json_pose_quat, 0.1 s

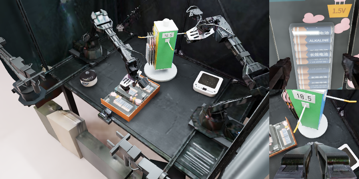R 131 -191 355, 23 55 -80, 92 -39 -1, 0. L -126 -2 79, 1 2 -100, -100 -4 -1, 55. Camera -758 -557 963, 53 44 -73, 64 -77 0
{"right": {"position": [0.131, -0.191, 0.355], "rotation": [0.174, -0.793, -0.522, -0.260], "gripper": 0.000}, "left": {"position": [-0.126, -0.002, 0.079], "rotation": [0.013, -0.720, 0.694, 0.004], "gripper": 0.055}}

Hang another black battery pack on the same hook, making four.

{"right": {"rotation": [0.174, -0.794, -0.522, -0.260]}, "left": {"position": [-0.127, -0.001, 0.079], "rotation": [0.010, -0.717, 0.697, 0.006]}}
